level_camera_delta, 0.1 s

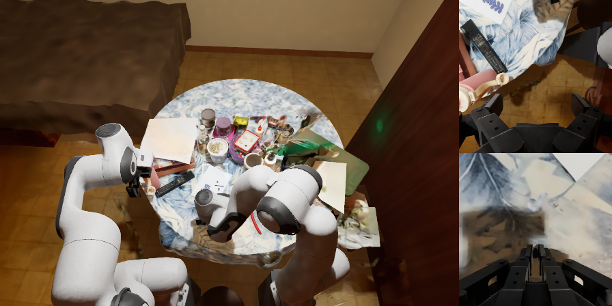R -93 1229 403, 1 100 1, 95 -1 32, 8. L -347 893 444, 0 100 -4, 3 -4 -100, 85. Camera 1250, 0 83 56, 100 0 0

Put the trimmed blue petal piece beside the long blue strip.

R508470526499504500492
